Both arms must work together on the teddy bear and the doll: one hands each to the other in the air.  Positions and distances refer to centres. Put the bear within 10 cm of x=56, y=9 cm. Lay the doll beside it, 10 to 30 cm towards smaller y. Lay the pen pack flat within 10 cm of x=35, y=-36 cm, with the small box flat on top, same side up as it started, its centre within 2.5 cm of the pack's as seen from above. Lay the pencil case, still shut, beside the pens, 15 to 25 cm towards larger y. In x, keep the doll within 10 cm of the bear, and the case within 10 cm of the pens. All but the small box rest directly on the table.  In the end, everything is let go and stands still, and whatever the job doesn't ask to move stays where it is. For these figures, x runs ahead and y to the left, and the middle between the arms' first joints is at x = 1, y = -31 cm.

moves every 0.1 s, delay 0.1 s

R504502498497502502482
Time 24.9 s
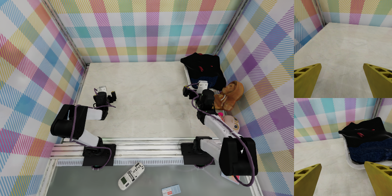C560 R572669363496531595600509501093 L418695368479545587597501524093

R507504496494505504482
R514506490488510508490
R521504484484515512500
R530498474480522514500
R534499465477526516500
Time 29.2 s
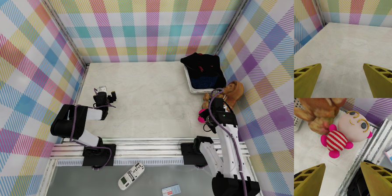C560 R588682308531592525554504416076 L418695368479545587597501524093

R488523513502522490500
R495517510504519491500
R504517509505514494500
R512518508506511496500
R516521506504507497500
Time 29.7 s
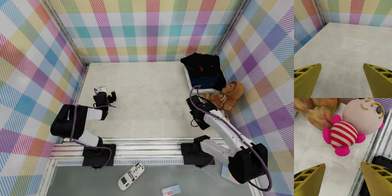C560 R582691313541589518543498410076 L418695368479545587597501524093

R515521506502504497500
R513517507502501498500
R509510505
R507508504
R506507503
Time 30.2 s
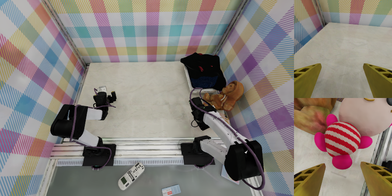C560 R587699315543588519538501408076 L418695368479545587597501524093

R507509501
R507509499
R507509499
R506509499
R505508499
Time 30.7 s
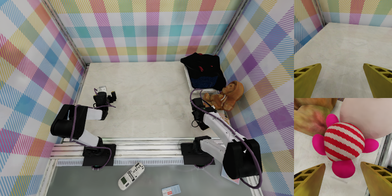C560 R589702316544588519538501408076 L418695368479545587597501524093

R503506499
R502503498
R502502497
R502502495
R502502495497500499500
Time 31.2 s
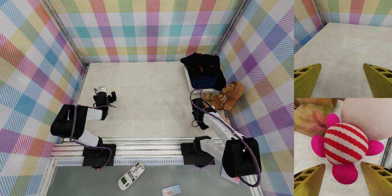C560 R589703317544588520539502408076 L418695368479545587597501524093

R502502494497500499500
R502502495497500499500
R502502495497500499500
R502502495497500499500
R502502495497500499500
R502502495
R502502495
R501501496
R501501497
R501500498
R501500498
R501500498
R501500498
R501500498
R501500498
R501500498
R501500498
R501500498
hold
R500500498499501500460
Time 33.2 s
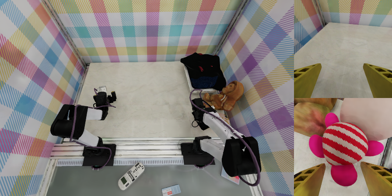C560 R590703317544588519539500408076 L418695368479545587597501524093

R500500499500501500460
R500500499499501500460
R500500499499500500462
R500500499499500500466
R500500499500500500466
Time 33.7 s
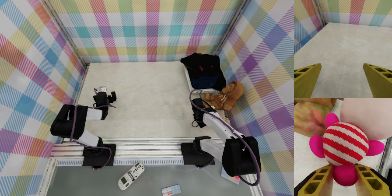C560 R590703317544588519539500408035 L418695368479545587597501524093

R500500499500500500466
R498493498
R496486497
R493469495
R489454495
R485440498
R485437494501500501490
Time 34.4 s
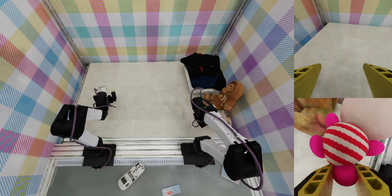C560 R588696316544588519541499409035 L418695368479545587597501524093

R481439492498493501490
R477441492496486502490
R469451498495476503490
R463460503494469504490
R456472508493464505490 L505497500500503500475
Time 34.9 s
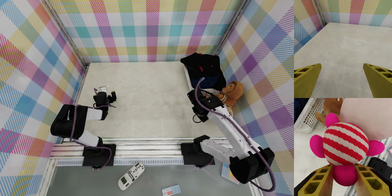C560 R578674318539588527556502417035 L418695368479545587597501524093

R451477513493461505490 L510495500500505500475
R446481518495459505490 L521488499500511501487
R442484521497458506490 L529481498500515502500
R436487525499457506490 L544470495501523502500
R431486529503456508490 L553465492502528503500
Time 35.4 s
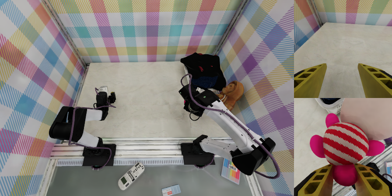C560 R562668323524591533588494452035 L423693367485546588599501516069

R425488534505456509490 L559463485502532503500
R423489536506456510490 L562462480501535504500
R419491538508456510490 L562462473502536505500
R415491539510455511490 L561461468502537505500
R409489540512456513490 L558463461503537505500
